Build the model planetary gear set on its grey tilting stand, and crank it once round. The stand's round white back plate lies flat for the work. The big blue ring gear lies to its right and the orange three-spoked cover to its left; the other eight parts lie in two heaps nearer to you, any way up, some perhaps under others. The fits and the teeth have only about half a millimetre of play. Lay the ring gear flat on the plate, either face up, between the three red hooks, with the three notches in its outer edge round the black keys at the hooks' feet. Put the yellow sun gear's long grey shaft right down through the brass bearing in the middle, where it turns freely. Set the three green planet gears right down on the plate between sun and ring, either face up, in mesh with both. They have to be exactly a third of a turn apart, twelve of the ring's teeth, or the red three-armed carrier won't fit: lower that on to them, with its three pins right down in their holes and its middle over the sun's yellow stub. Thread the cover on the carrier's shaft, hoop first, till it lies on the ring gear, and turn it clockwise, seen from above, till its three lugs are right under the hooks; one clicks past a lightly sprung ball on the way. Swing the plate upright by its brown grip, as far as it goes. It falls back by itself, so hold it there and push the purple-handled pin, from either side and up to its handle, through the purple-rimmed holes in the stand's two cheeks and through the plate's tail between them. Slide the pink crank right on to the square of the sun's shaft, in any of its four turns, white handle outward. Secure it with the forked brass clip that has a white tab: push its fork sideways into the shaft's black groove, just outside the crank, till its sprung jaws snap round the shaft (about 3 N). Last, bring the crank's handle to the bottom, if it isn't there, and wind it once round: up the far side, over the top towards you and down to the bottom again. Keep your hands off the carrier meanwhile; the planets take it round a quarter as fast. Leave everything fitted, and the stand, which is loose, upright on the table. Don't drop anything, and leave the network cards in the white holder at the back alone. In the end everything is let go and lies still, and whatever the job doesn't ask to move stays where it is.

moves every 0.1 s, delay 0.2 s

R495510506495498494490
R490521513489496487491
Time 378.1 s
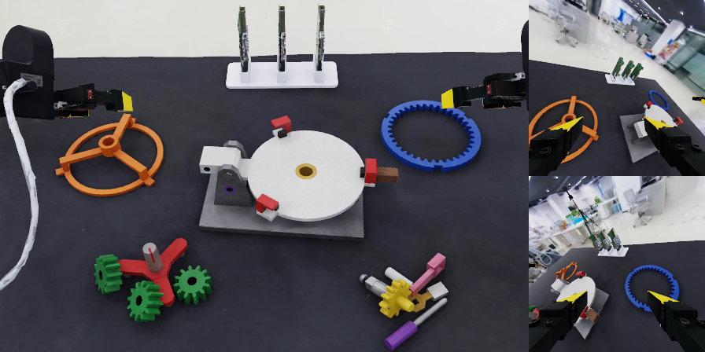C549 R566624395447565554585537538085e635529269 L437623396551565557586461467085e353543267

R486521520489495484486
R484519523490495484490
R484521522489496484486
R484522523489496484490
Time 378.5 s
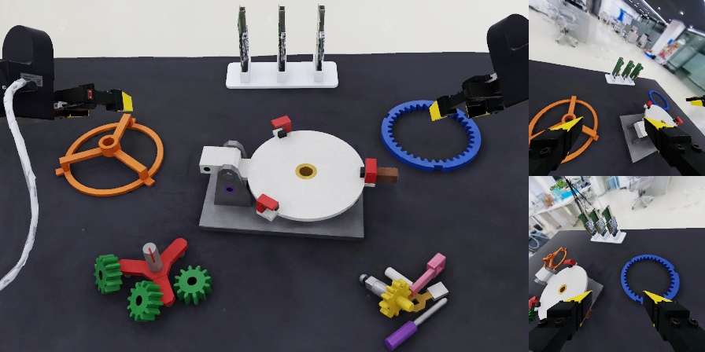C549 R562633398457581540588529537070e626527275 L437623396551565557586461467085e353543267

R483522523489495484486
R483522523489495484490
R482520523491495486486
R484518520492496488490
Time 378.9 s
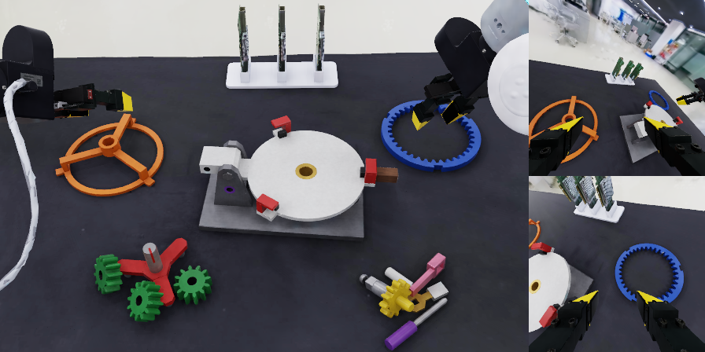C549 R558643405475594521591516538052e611529285 L437623396551565557586461467085e353543267

R487516516493497490495
R491510512497498495500
R492508510498498496491
R495509506496498495491
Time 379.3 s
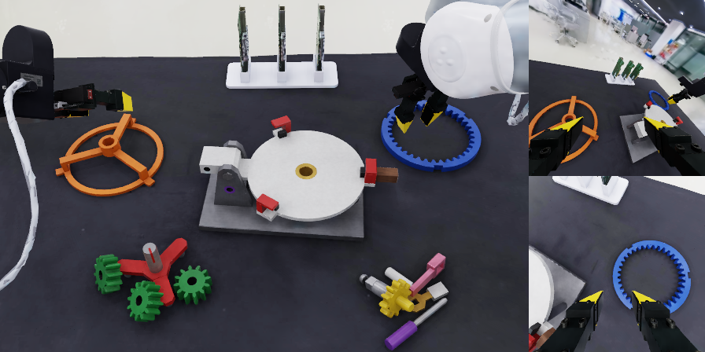C549 R554649410489599509591507541041e597535295 L437623396551565557586461467085e353543267

R494509508497498495495
R493507508498498496500
R495507505498499497500
R496506505498499497500
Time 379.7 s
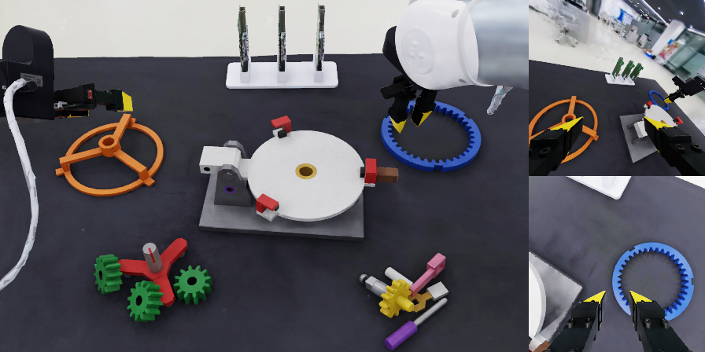C549 R552652412495600504590503543032e591539298 L437623396551565557586461467085e353543267

R496506505497499497500
R495506505498499497500
R495505505
R497503502
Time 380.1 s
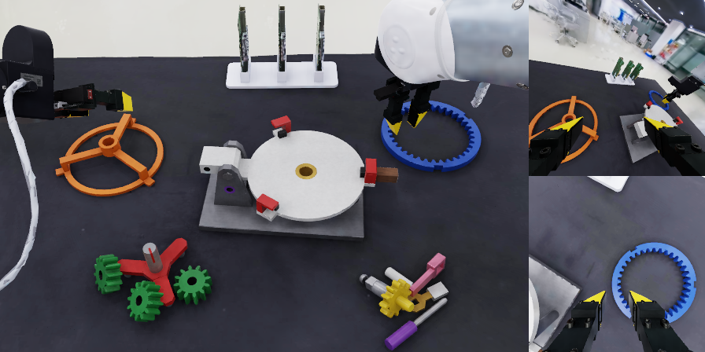C549 R551653414499600500590500544032e588542301 L437623396551565557586461467085e353543267

R500502500
hold
hold
R500514500499500500500
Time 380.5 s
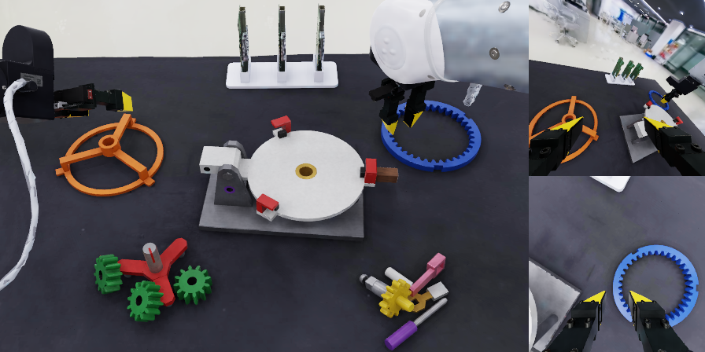C549 R551654415500600500589500545032e586544302 L437623396551565557586461467085e353543267

R500527500
R501533499
R501533497
R501526497
R502520497
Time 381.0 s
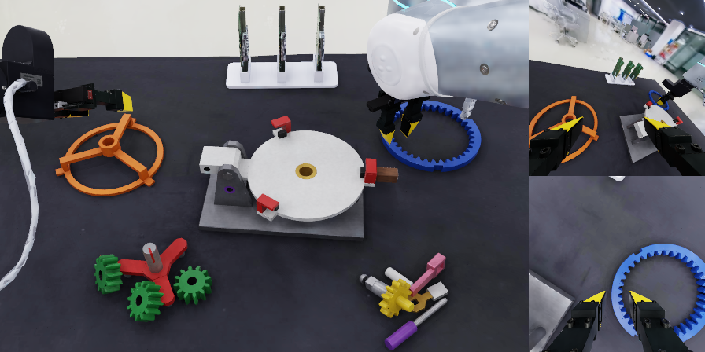C549 R550662415500600500590500545032e585547304 L437623396551565557586461467085e353543267

R502512498499500499467
R502506498499500499467
R501502499500500499482
R501502499500500500482
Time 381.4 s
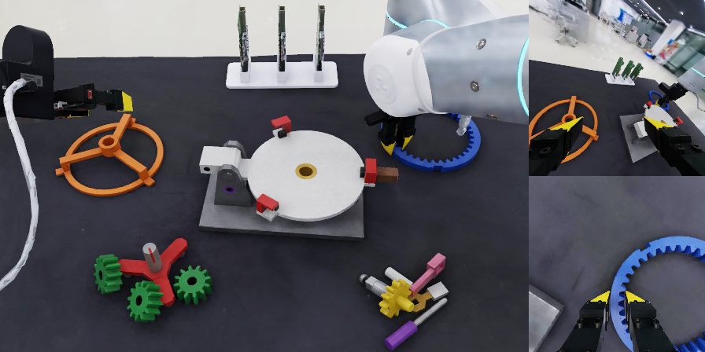C549 R550668415500600499589500545019e584550306 L437623396551565557586461467085e353543267

R501502499500500500482
R501495499
R501488498
R501479499
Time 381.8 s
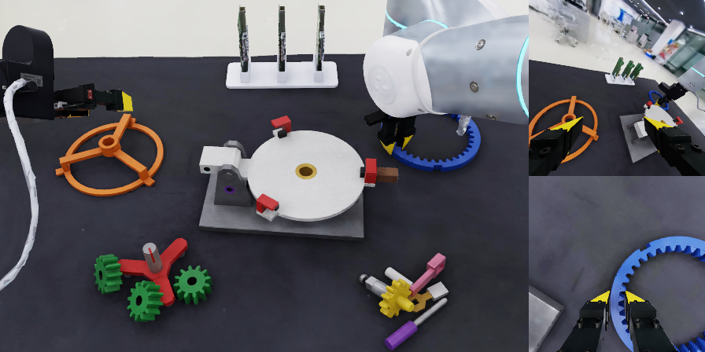C549 R550668415500600500589500545019e584549306 L437623396551565557586461467085e353543267

R500470502
R499477504
R498486505
R498494502
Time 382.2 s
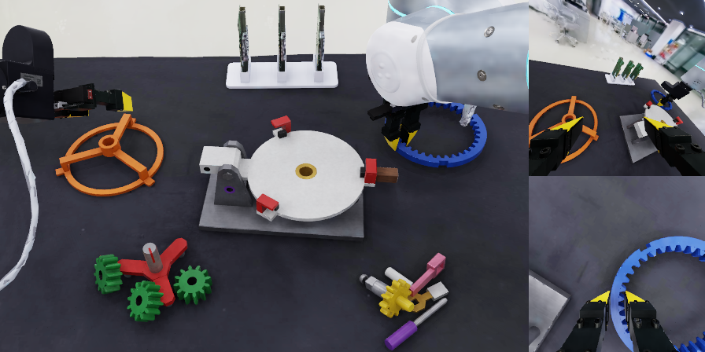C549 R551662414501600498589500545019e585547304 L437623396551565557586461467085e353543267

R498497501
R498497501
R499497501
R499498501
hold
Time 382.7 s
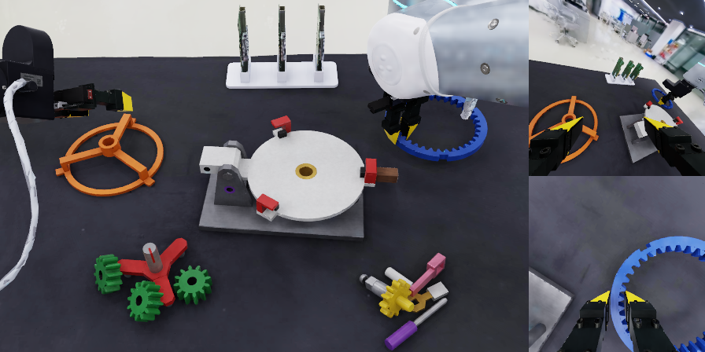C549 R551661414501600499590500545019e585546304 L437623396551565557586461467085e353543267

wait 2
R486481495500504500490
R473463489500508500490
R462451489501509500490
R458449488502509500490
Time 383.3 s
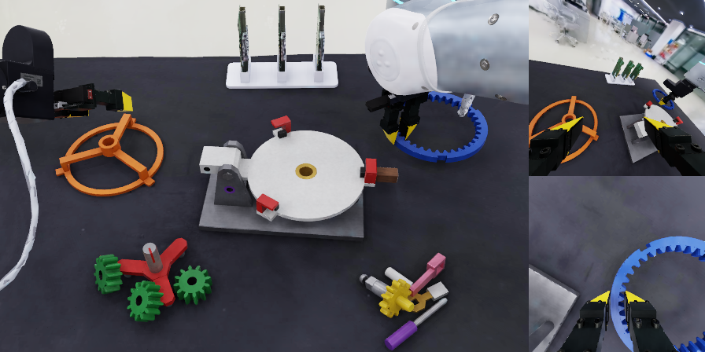C549 R548657412501600498592500540019e584544302 L437623396551565557586461467085e353543267

R460463488502508500490
R462476488501507500490
R465485487500507500490
R477493491500504500490
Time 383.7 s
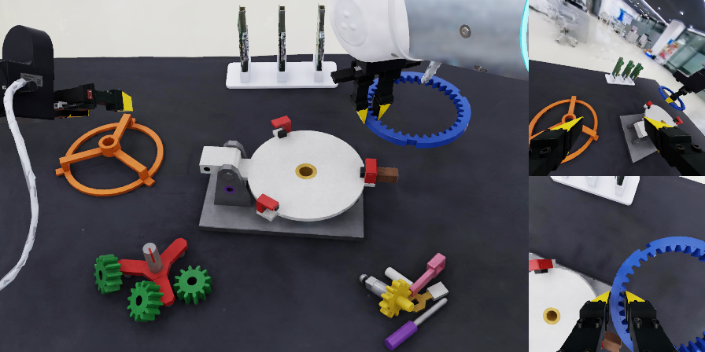C549 R534641408500600499597500526019e578537297 L437623396551565557586461467085e353543267

R475497490501504499490
R470500488500507499490
R465502484500506499490
R475503489500503499490
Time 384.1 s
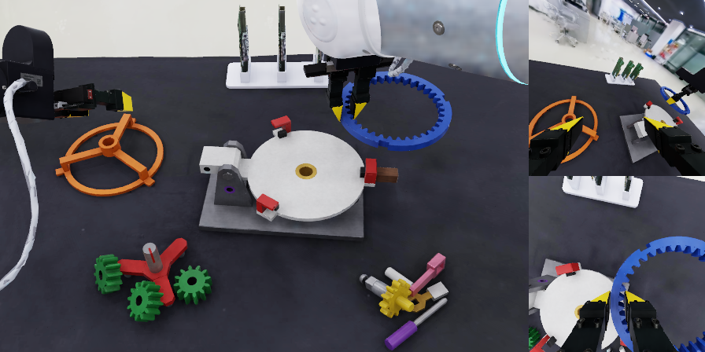C549 R523638404499600499599501516019e573536294 L437623396551565557586461467085e353543267

R475502489500504499490
R470503486500507500490
R465502485500507499490
R475502489500504499490
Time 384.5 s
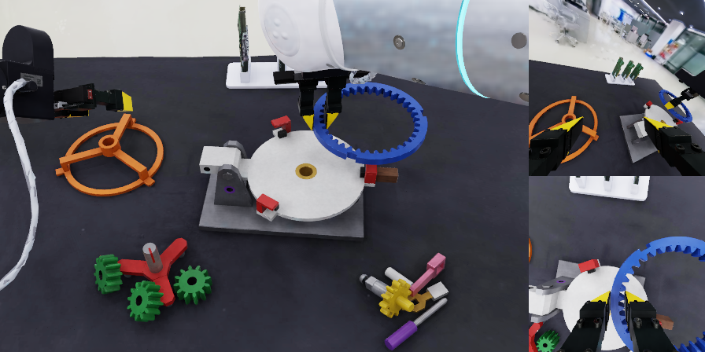C549 R513638399499600499600501507019e567535292 L437623396551565557586461467085e353543267

R475502490500503499490
R474502489500506500490
R473502489500505500490
R476502490500503499490
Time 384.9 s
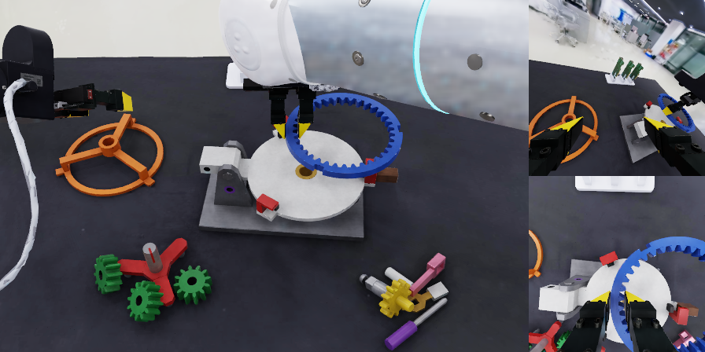C549 R502638395500600499600500498019e561535290 L437623396551565557586461467085e353543267

R483502493500503499490
R487505495
R490507496500502500490
R492508496
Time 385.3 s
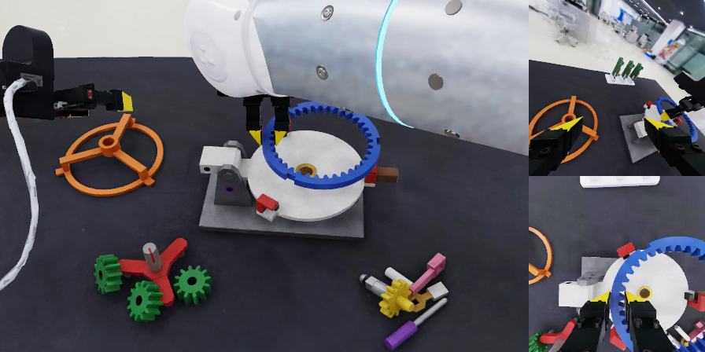C549 R494638392500600499600500493019e557536289 L437623396551565557586461467085e353543267

R494507496
R495507496500501499490
R495507496
R495508496500501499490
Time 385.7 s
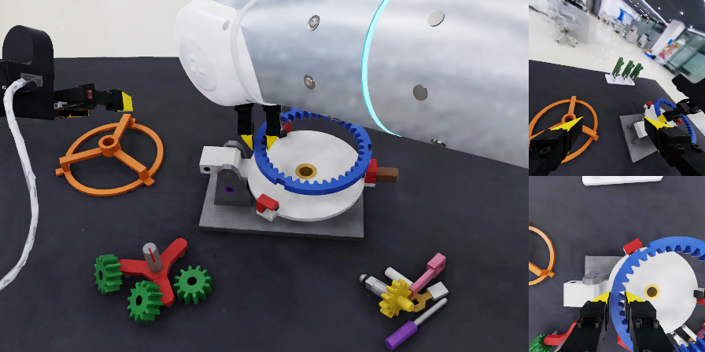C549 R491639391499600500600501491019e555536289 L437623396551565557586461467085e353543267

R495508497
R497506497
R499504498
R500503499
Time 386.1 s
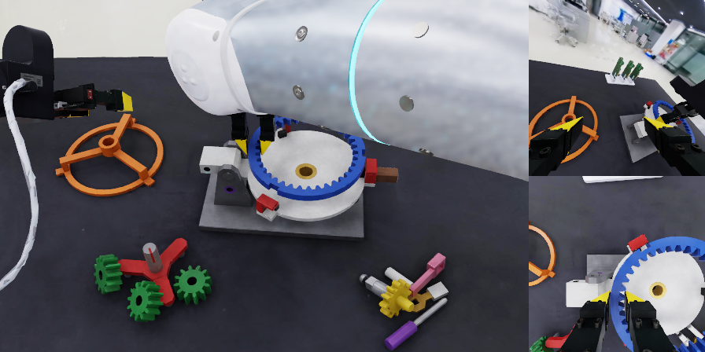C549 R489641390500600500599500489019e553537288 L437623396551565557586461467085e353543267

R500503499
R501502499
R501502499
hold
hold
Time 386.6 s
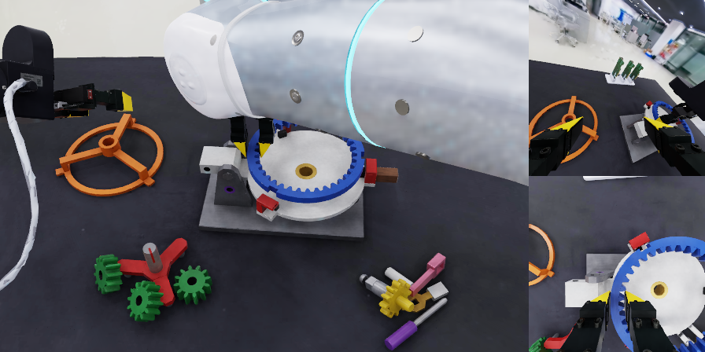C549 R489642390500600500599500489019e553537288 L437623396551565557586461467085e353543267

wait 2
R501504501
R501508502500501500490
R502509501
R503510501
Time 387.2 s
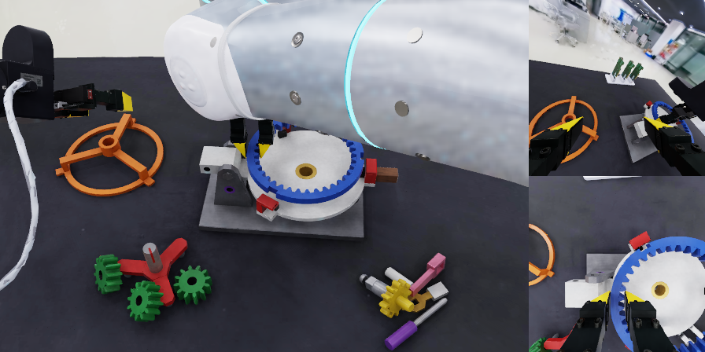C549 R489642390500600500599500489019e553537289 L437623396551565557586461467085e353543267

R504509501
R503510501
R503507501
R503506501
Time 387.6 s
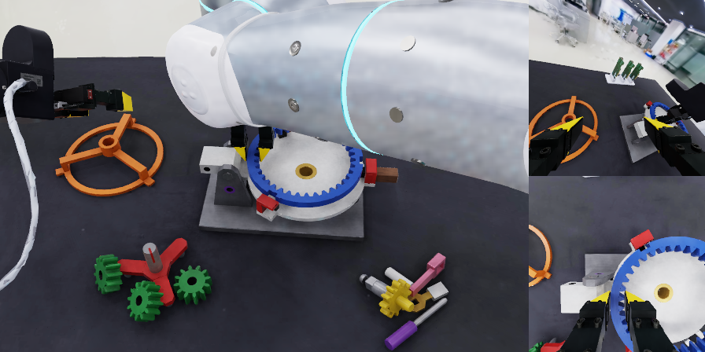C549 R489645390500600500599500489019e552538289 L437623396551565557586461467085e353543267

R502505501
R502506500
R502506500
R503505500
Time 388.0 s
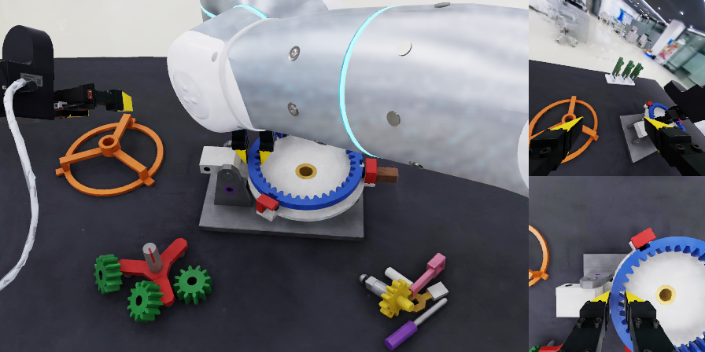C549 R489646390500600500599500489019e552539290 L437623396551565557586461467085e353543267

R503503501
R503503501
R503503501
R503503501
R503503501
R503503501
R502503500
R502503500
R503503501
R503503501
R502503500
R502503500
R503501501
R503500501
R503500502
R503501502
R504502501
R503501500
